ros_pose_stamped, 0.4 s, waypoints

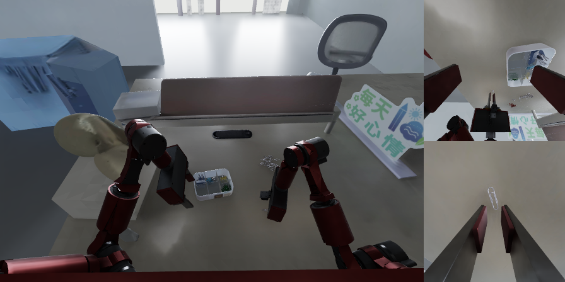R 435 -221 21, -1 0 -100, 94 -33 -1, 18. L 448 72 127, 0 -34 -94, 100 1 0, 92. Base. Head 0 45. Camera 92 -5 717, 71 0 -71, -1 -100 -1
right_pose: {position: {x: 0.4354, y: -0.2214, z: 0.0210}, orientation: {x: -0.815, y: -0.580, z: 0.006, w: 0.001}}
right_gripper: {position: 0.0181}
left_pose: {position: {x: 0.4479, y: 0.0715, z: 0.1274}, orientation: {x: 0.695, y: 0.698, z: -0.123, w: 0.122}}
left_gripper: {position: 0.0920}
base: {forward: 0.0000, left: 0.0000, turn_left: 0.000}
head: {pan: 0.000, tilt: 0.780}

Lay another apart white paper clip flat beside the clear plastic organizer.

right_pose: {position: {x: 0.4380, y: -0.2216, z: 0.0293}, orientation: {x: -0.815, y: -0.580, z: 0.004, w: 0.000}}
right_gripper: {position: 0.0168}
left_pose: {position: {x: 0.4479, y: 0.0715, z: 0.1274}, orientation: {x: 0.694, y: 0.699, z: -0.122, w: 0.122}}
left_gripper: {position: 0.0910}
